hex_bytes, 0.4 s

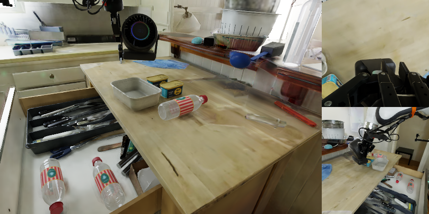R -183 117 845, 2 97 26, -17 -25 95, 24. Camera 312, 2 47 88, 100 -4 0

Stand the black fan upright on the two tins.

5E574578781273C995FFF
